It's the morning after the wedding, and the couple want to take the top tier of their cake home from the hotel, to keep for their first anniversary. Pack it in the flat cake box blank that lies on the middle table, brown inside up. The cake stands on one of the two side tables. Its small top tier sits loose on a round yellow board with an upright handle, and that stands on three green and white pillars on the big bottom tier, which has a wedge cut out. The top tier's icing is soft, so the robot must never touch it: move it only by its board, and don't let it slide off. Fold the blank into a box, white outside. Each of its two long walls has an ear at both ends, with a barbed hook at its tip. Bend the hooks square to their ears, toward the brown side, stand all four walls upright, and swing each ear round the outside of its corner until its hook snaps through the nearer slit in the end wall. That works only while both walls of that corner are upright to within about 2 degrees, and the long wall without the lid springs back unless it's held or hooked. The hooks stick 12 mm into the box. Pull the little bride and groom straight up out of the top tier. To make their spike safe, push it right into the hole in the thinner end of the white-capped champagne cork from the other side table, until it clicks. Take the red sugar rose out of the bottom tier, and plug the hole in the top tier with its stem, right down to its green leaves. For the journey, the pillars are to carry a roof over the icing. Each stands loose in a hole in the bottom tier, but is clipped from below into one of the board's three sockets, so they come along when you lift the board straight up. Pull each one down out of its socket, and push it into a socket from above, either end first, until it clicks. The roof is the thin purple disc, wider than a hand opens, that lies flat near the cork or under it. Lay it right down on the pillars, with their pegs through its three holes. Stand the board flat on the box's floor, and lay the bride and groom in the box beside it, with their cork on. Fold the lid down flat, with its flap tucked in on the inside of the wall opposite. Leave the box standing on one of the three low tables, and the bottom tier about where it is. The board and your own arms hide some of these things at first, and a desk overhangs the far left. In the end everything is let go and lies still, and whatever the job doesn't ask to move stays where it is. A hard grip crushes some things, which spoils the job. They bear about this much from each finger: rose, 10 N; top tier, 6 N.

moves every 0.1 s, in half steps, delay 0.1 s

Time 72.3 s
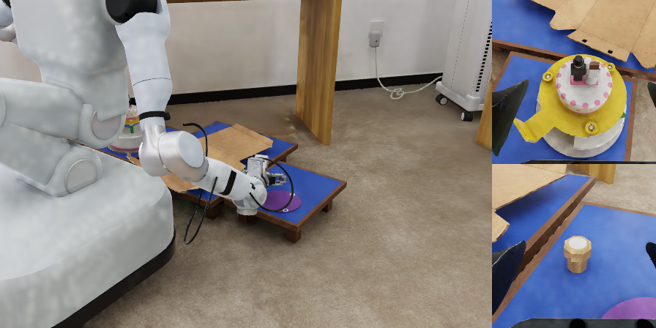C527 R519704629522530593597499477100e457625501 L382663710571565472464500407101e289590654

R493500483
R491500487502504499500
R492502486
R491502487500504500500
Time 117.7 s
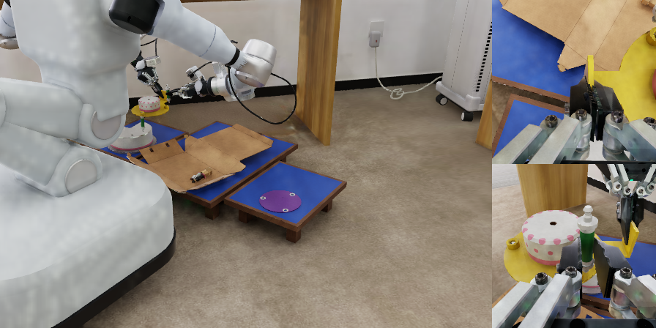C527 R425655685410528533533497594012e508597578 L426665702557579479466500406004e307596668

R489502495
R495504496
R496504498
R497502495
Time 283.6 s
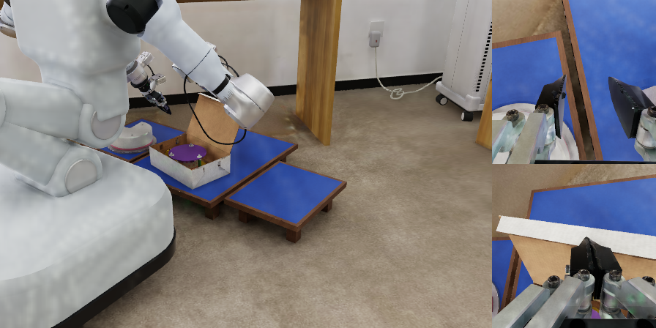C527 R479658682519573566582525449000e503612547 L427683712543581539568500427040e309588674

R545526539488502514500
R545536539496502505500
R515534511
R492518489
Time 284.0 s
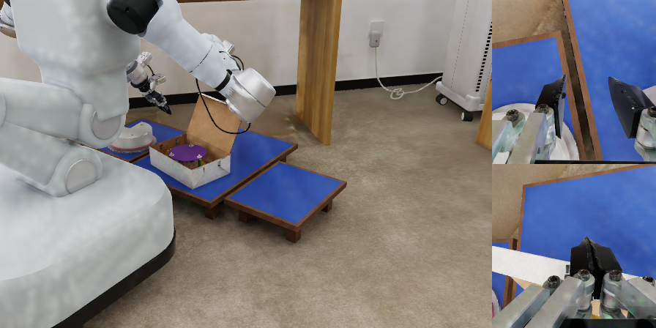C527 R485663688515578561580527447000e504612552 L427683712543581539568500427040e309588674

R463500468
R450490454
R460490467
R453498462
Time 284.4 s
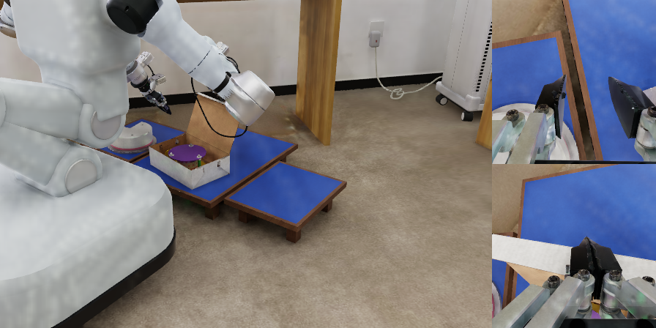C527 R479661682515577562580527447000e503613549 L427683712543581539568500427040e309588674

R447500452497500502500
R452504460
R448508458495496503500
R440512447493498505500
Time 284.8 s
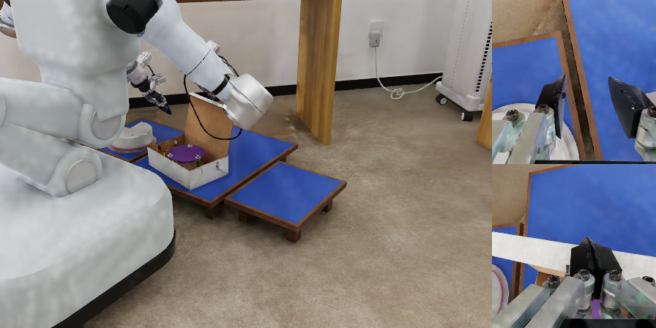C527 R472659676515577562580528446000e502614546 L427683712543581539568500427040e309588674

R450514454493498505500
R450524454491496509500
R448526451488498511500
R458524458489500508500
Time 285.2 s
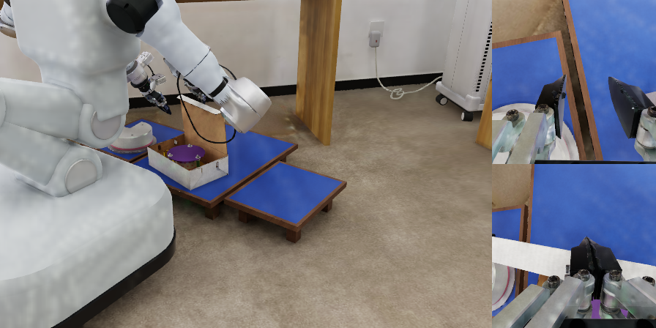C527 R463661667511581558579529445000e500615543 L427683712543581539568500427040e309588674

R457526464490500510500
R450536457488498514500
R460530464490498510500
R464534467490500510500
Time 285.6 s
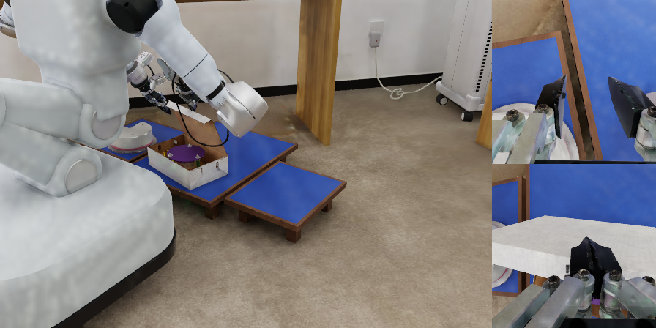C527 R455666660505585553577530444000e498617541 L427683712543581539568500427040e309588674

R457544460488500514500
R464540467488498511500
R469544470488498511500
R464554467486500512500
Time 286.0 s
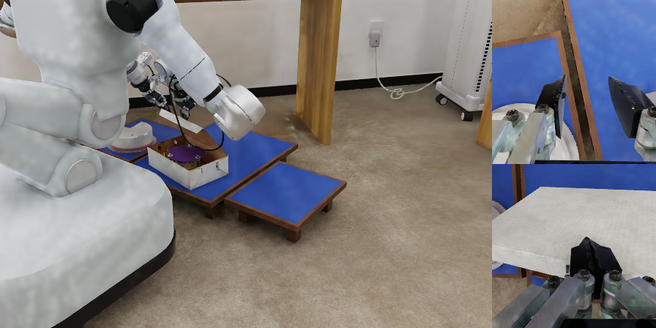C527 R449673655499588547574532442000e497618539 L427683712543581539568500427040e309588674

R470546472488500511500
R474548474490498510500e502498496
R474558474488498511500e502498496
R477562475489500508500
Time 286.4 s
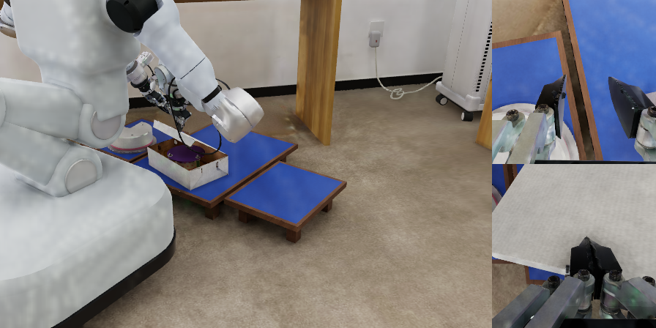C527 R443682650492591541572534440000e496619538 L427683712543581539568500427040e309588674

R483558480492500506500
R488538484493500505500
R492530486
R492532489
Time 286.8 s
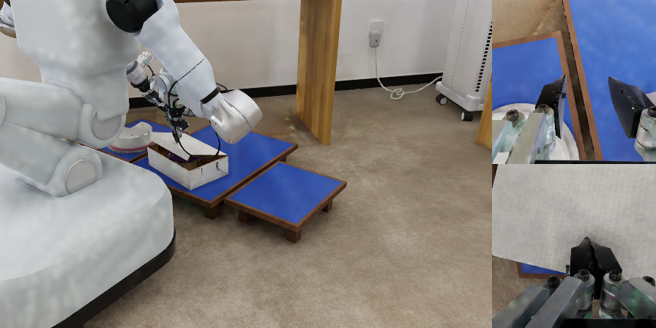C527 R441689648489592538571534438000e495620537 L427683712543581539568500427040e309588674

R492538489
R495534489
R496524491
R497522492
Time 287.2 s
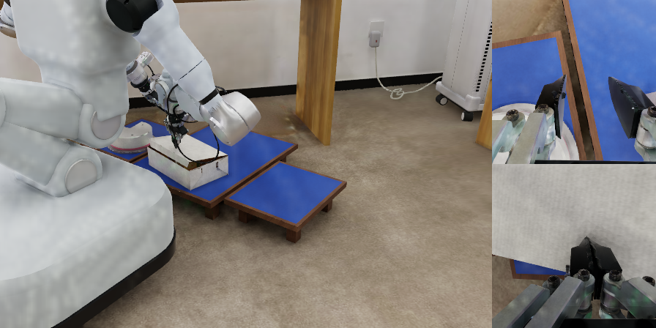C527 R441694647489592538571534438000e494620536 L427683712543581539568500427040e309588674

R497522492
R497522492
R497522492
R497524492
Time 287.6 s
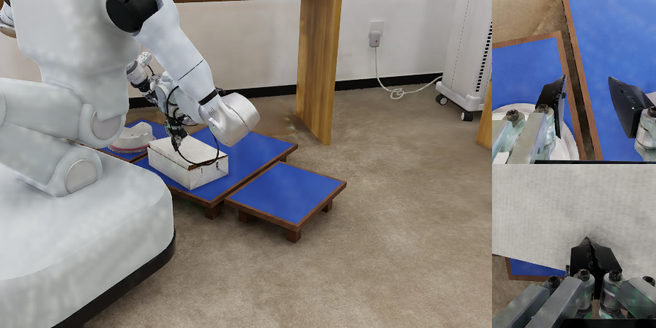C527 R440696647489592538571534438000e493620536 L427683712543581539568500427040e309588674

R497522492
R498516494
R498512494
R498508494
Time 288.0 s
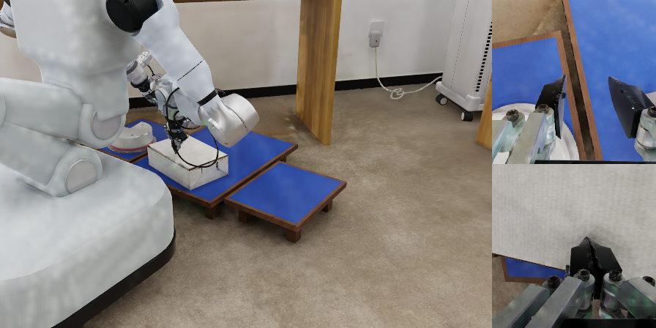C527 R440698647489592538571534438000e493621536 L427683712543581539568500427040e309588674

R498508494
R498508494
R498508494
R498506494
R499504496
hold
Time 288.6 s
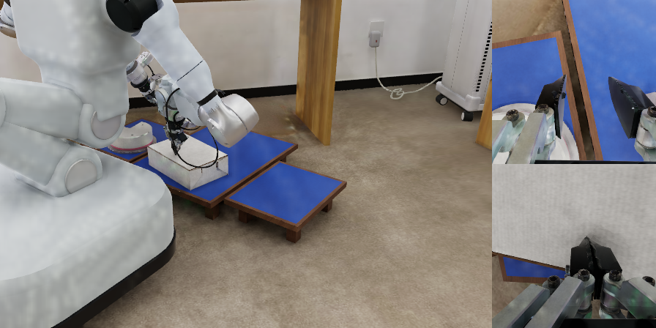C527 R440699646489592538571534438000e493621536 L427683712543581539568500427040e309588674

hold
R502476499500500500514
R504452499499498498513
R513434508503494493523
R523430515506490488514
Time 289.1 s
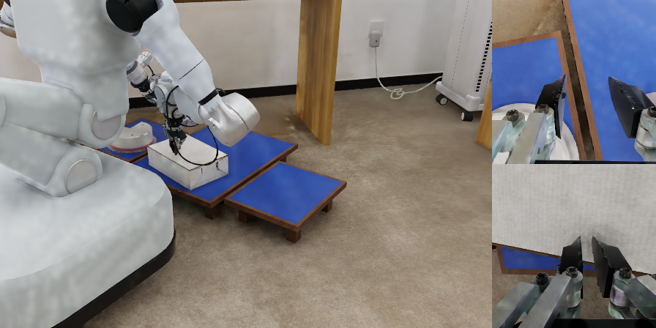C527 R441694644490593535573531439016e495619536 L427683712543581539568500427040e309588674

R534438510506484484517
R543444506507480478511
R550450504505478477516
R548452503504478475511
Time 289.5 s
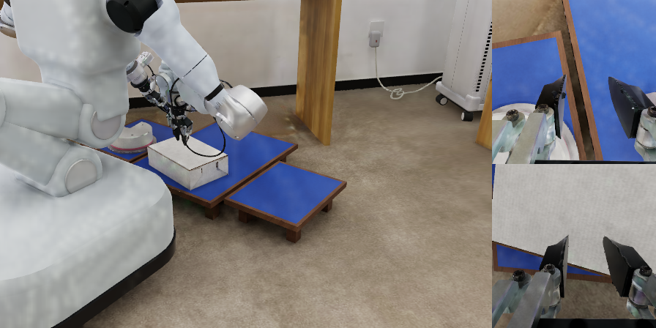C527 R448685643498593536584521450036e500615537 L427683712543581539568500427040e309588674

R550450504506478474516
R544450503504476475511
R547450501504476475516e550444516
R548450503506478474511e554436518
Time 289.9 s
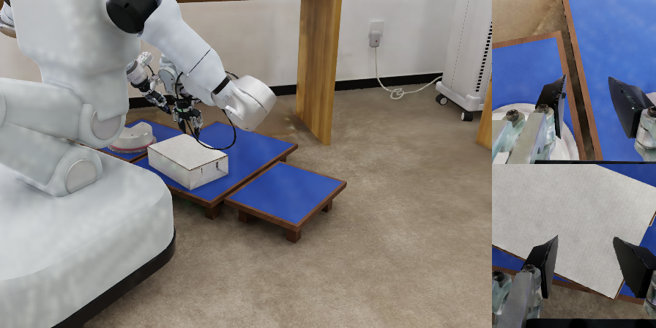C527 R458677642509592537593506464054e506609538 L427683712543581539568500427040e309588674

R532464504506486484507
R510480507504494495500
R501490509
R500490510
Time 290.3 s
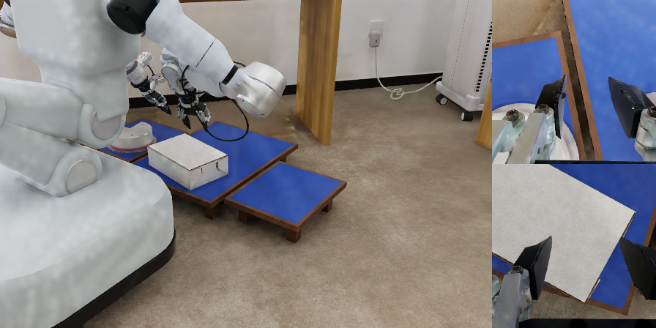C527 R462674641513591539595499470060e511603540 L427683712543581539568500427040e309588674

R499490508
R500490507
R499492506
R501494504
R501496504
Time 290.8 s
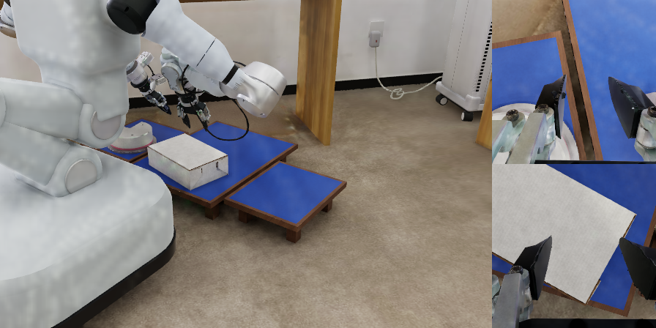C527 R462673642513591540595500470060e511603540 L427683712543581539568500427040e309588674

hold
hold
hold
hold
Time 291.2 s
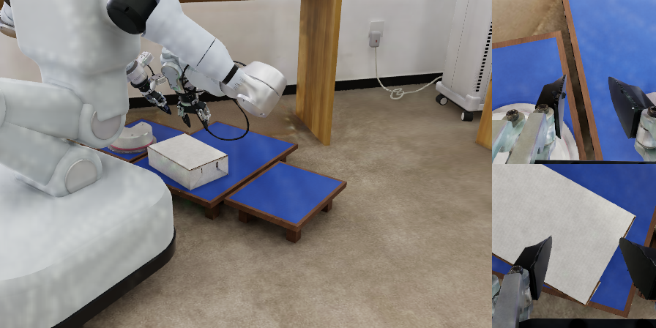C527 R462673642513591540595500470060e511603540 L427683712543581539568500427040e309588674

hold
hold
hold
hold
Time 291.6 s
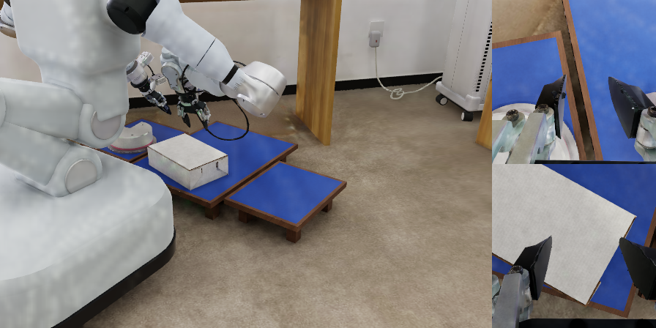C527 R462673643513591540595500470060e511603540 L427683712543581539568500427040e309588674

hold
hold
hold
hold
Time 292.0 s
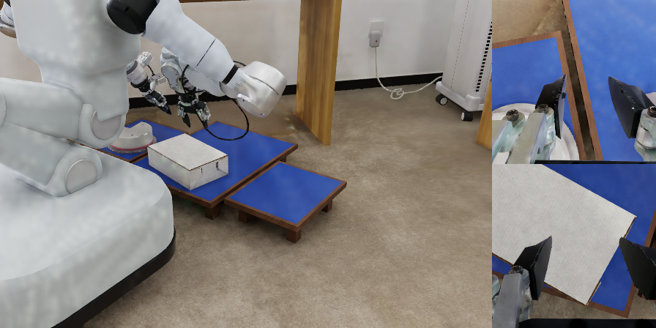C527 R462673643513591540595500470060e511603540 L427683712543581539568500427040e309588674

done
